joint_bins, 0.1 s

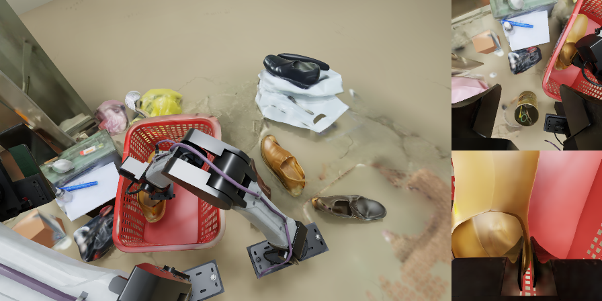R joints 47 129 74 -20 14 62, 297 150 106, 34 1 -94, -27 -96 -11, 8. L joints 49 79 92 -71 24 36, 231 343 472, 63 10 -77, 12 -99 -4, 87. Camera -18 35 895, 46 -16 -88, -33 -95 0

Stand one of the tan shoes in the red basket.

129 134 128 133 129 128 0 128 128 128 128 128 128 255
